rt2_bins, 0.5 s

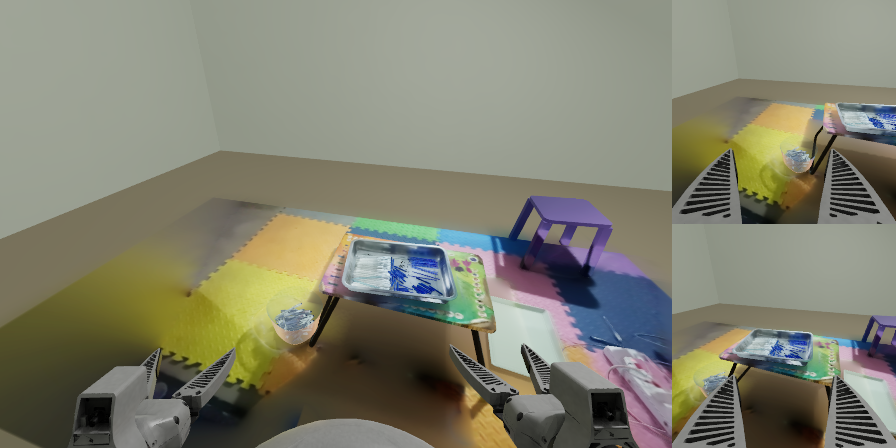R 341 -254 238, 94 1 -34, 1 -100 1, 119. L 336 271 231, 93 3 -35, 3 -100 -1, 119. Base. Camera 35 25 676, 87 0 -50, 0 -100 1

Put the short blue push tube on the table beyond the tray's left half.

0 128 128 128 128 128 128 2 128 128 128 128 128 128 2 147 121 133
